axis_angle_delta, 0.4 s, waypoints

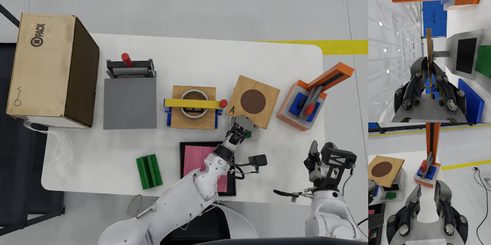R 356 -355 189, 91 -18 -38, -20 -98 -1, 31. L 448 -161 116, 80 -59 0, 0 0 -100, 7. Camera 300 40 983, 17 0 -99, -3 -100 0

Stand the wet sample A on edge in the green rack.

right position: 0.0 0.0 0.0; gripper: 3.2
left position: -0.2 0.1 0.5; rotation: -0.20 -0.11 -0.97 0.2; gripper: 0.2
